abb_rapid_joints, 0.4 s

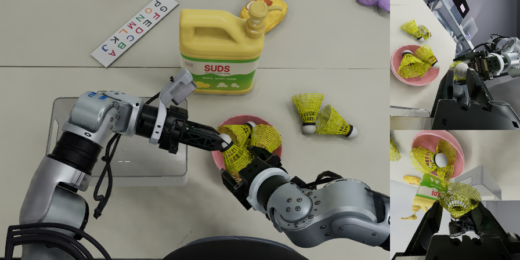R joints -67 -55 52 -37 -79 -49 54, 274 -21 151, 60 40 -69, -67 73 -16, 48. L joints -65 36 -30 31 -55 62 -69, 296 7 171, -13 -97 -22, -62 -9 78, 19. Camera 77 31 742, 38 3 -92, 8 -100 0
T_ROB_R: MoveAbsJ [-67.1,-55.1,51.7,-36.5,-78.7,-49.2,53.6], vmax, fine, tool0;
T_ROB_R: g_MoveTo 47.7;
T_ROB_L: MoveAbsJ [-64.9,36.2,-30.3,31.3,-55.3,61.7,-69.4], vmax, fine, tool0;
T_ROB_L: g_MoveTo 19.5;

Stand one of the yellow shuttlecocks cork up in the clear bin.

T_ROB_R: MoveAbsJ [-67.3,-55.8,50.7,-37.6,-75.3,-48.5,56.3], vmax, fine, tool0;
T_ROB_R: g_MoveTo 62.7;
T_ROB_L: MoveAbsJ [-64.8,37.1,-29.9,30.1,-55.7,62.3,-68.7], vmax, fine, tool0;
T_ROB_L: g_MoveTo 13.0;
